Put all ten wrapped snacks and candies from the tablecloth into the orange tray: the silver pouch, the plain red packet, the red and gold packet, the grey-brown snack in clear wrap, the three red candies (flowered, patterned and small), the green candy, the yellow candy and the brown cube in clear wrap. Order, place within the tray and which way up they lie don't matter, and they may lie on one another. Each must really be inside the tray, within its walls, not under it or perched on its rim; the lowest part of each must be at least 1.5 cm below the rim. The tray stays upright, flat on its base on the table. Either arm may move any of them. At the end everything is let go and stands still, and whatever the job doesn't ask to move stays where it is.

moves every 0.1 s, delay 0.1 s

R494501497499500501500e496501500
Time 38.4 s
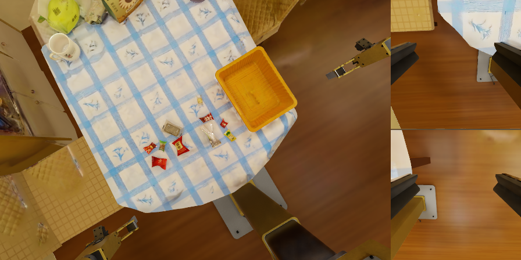C587 R624698316498600500586502551091e673648301 L434698181502600502588497548091e414652139

R476504489496499502500e485501499 L500502496
R452508477493497504500e471502497 L500502496
R431509463491496505500e457501494 L500502497
R416509450490494505500e445498490 L500501498
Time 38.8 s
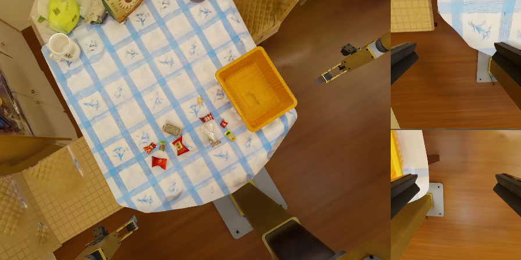C587 R610701309494600493585509552091e665648300 L433698181502600502588497548091e414652139

R408507440490492504500e435492486
R407504431492492502500e430485481
R412502429496493499500e429477476
R420502430501492498500e429470470
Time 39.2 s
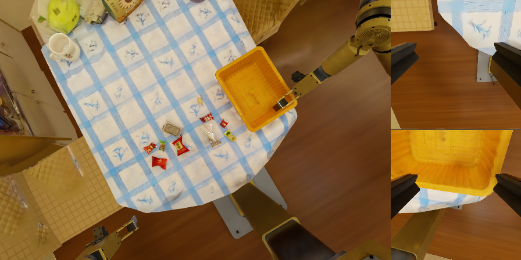C587 R573706284491597479580519557091e640645293 L434698181502600502588497548091e414652139

R431502438506493498500e436466466
R441502450510494498500e443463463
R450500463513495499500e450461461
R459498476515497500500e460464463
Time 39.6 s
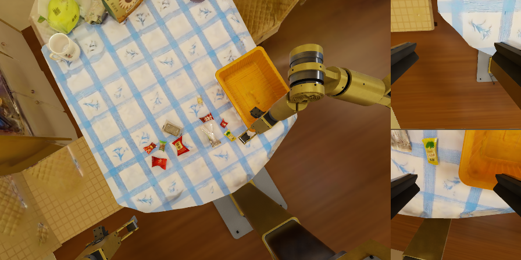C587 R546708261495599487576512564091e615632280 L434698181502600502588497548091e414652139

R467496488514498501500e469468466
R475494495512499501500e478476473
R485495500508499501500e487485483
R493496499503499501500e495493493
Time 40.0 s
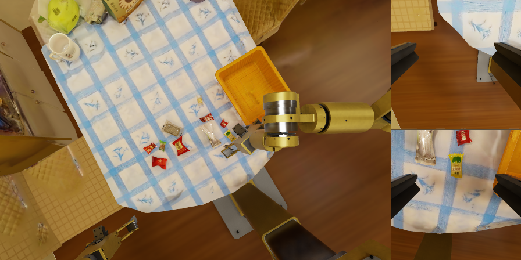C587 R533708255494600504574502567091e604622268 L434698181502600502588497548091e414652139

R499498502
R501499502
R501499502
R500499502
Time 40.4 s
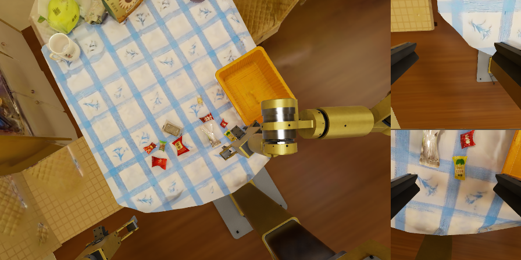C587 R532708255494600505574501567091e603620267 L434698181502600502588497548091e414652139

R500499502
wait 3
R500504501500500500460
R500507502500500500460
R500509502500500499465
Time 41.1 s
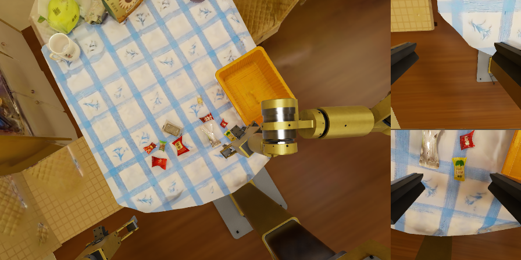C587 R532708255494600506574501567071e603620267 L434698181502600502588497548091e414652139

R500509502500500499485
R500509501
R501510501
R501510501
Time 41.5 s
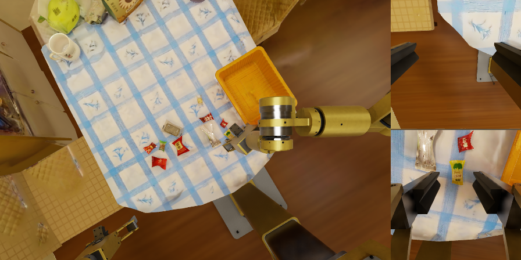C587 R532711257494600506575501567045e603622267 L434698181502600502588497548091e414652139

R500509501
R500509501
R501509500
R500510500
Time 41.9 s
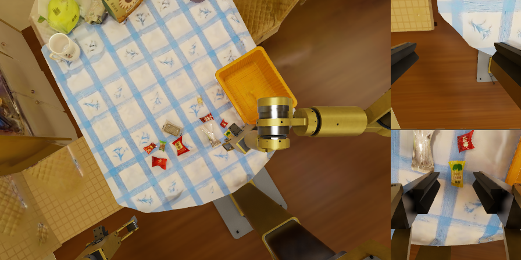C587 R532715257494600506574501567045e603624266 L434698181502600502588497548091e414652139

R500509501
R501509501
R500510501
R500510500
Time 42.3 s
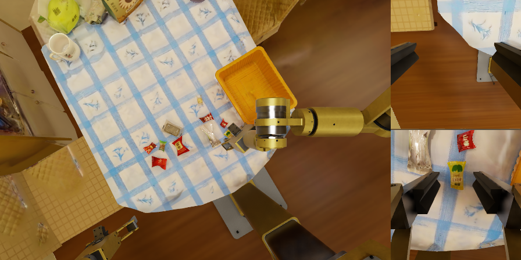C587 R531719258494600506575501567045e603625266 L434698181502600502588497548091e414652139

R501509500
R500508500
R500507500
R500507500
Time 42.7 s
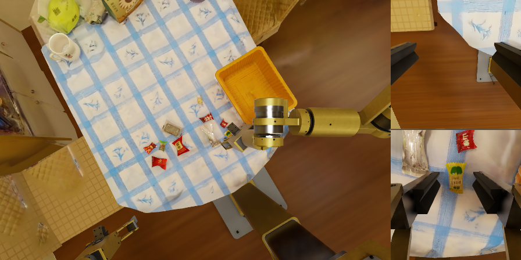C587 R531722258494600506575501567045e603627266 L434698181502600502588497548091e414652139

R500506500
R501505500
R500505500
R500504500
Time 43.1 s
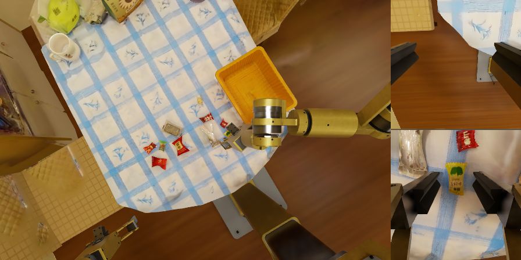C587 R531724259494600506575501567045e603628265 L434698181502600502588497548091e414652139

R500503499e501507500
R500504500
R501505498
R501503499
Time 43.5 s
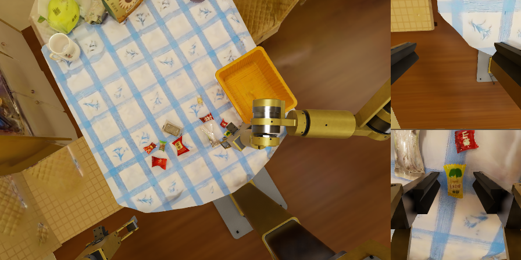C587 R531726259495600506575500566045e603630264 L434698181502600502588497548091e414652139

R500503500
R500502500
R500502500
R500503500
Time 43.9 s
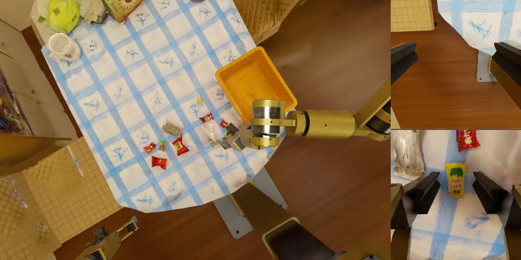C587 R531727259494600506574500567045e603630264 L434698181502600502588497548091e414652139

R500503499
R500503499
R500503500
R501503500
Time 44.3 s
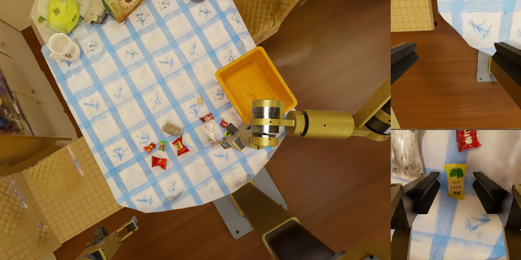C587 R531728259494600506575500567045e603631264 L434698181502600502588497548091e414652139

R501503499
R500502500
R500502500
hold
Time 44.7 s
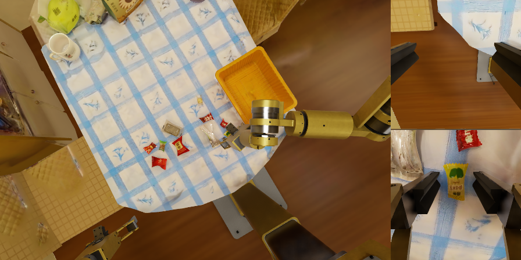C587 R531729259494600506575500567045e603631264 L434698181502600502588497548091e414652139

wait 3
R500498500
R500494500
R500496500500500500460
R500499500500500501460
R500499500500500500467
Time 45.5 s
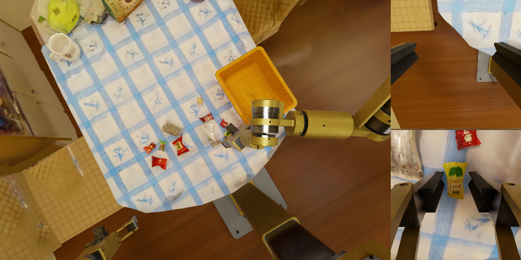C587 R531728258494600506574500567030e603631264 L434698181502600502588497548091e414652139

R500499501500500500474
R500500500500500500474
R500500500500500500474
R500487502
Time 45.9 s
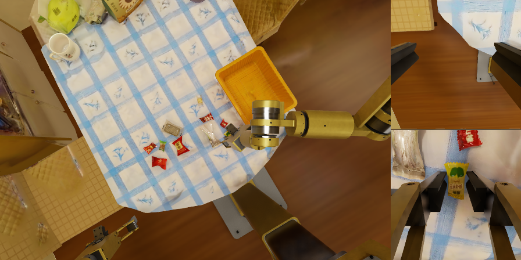C587 R531728258494600506574501567026e603631264 L434698181502600502588497548091e414652139

R501473504
R503462512
R505458519
R507460528501500502490
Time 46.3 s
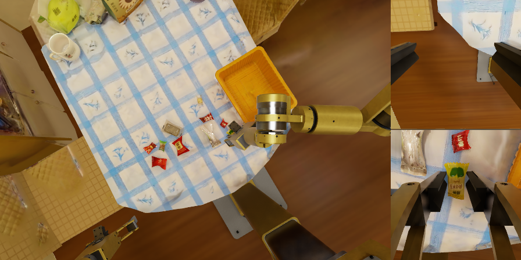C587 R533717261495600505574500567026e604626268 L434698181502600502588497548091e414652139

R508462532
R511466537
R512468537
R512473535501501502490
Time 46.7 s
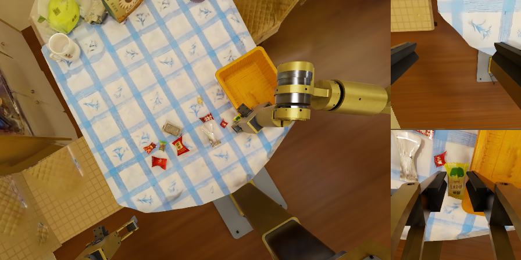C587 R537702273494600506574501568026e609619276 L434698181502600502588497548091e414652139

R510477532
R506488519
R502496507
hold
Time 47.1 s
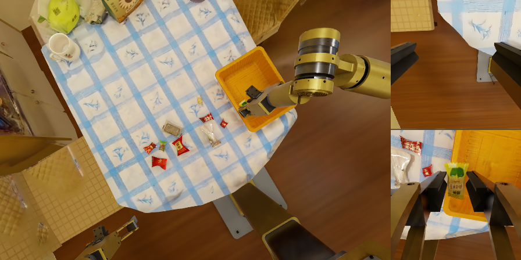C587 R540695283492599507574502567026e614615283 L434698181502600502588497548091e414652139

hold
R501509509499500500490e503503503
R505532532498500501490e513513511
R515556560e524523520
R531571576499501500490e531529523
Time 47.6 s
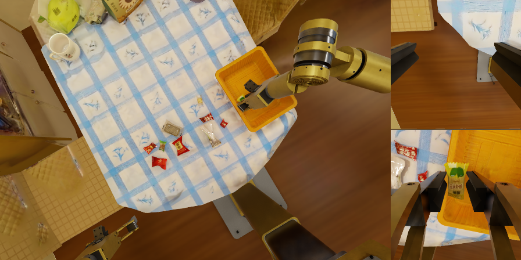C587 R540703292489599505573504569026e617618285 L434698181502600502588497548091e414652139

R540567573501502500490e532527521
R536548552501503499490e525518515
R519521522e511508506
R505505504
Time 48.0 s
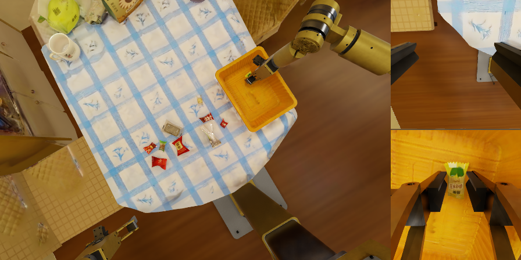C587 R554727318491599506575503567026e627627292 L434698181502600502588497548091e414652139

hold
hold
hold
R500499500500500500514
R500499500500500500514
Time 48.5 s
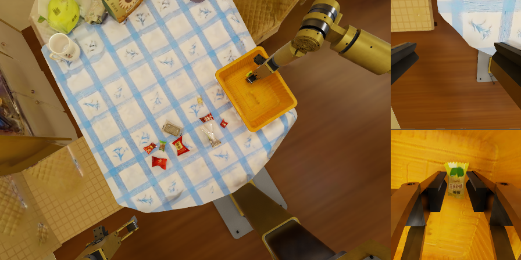C587 R554726318490599506575503567026e627627292 L434698181502600502588497548091e414652139

R500500500500500500513
hold
hold
hold
